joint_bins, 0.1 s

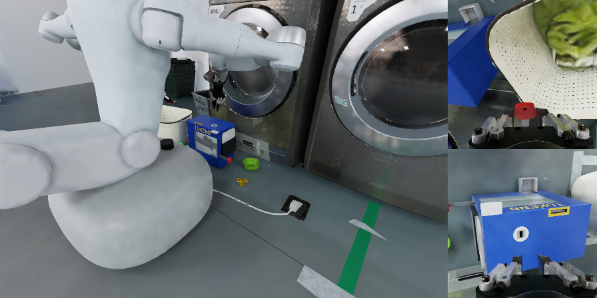R joints 17 51 -63 111 -32 9 -60, 434 9 348, 24 33 -91, 0 94 34, 21. L joints -53 6 116 -99 93 -19 -17, 431 396 311, 55 -42 -72, 26 91 -33, 29. Camera -395 -740 728, 67 56 -49, 64 -77 0

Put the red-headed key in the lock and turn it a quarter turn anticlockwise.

128 128 128 128 128 128 128 58 127 127 133 122 105 132 137 1
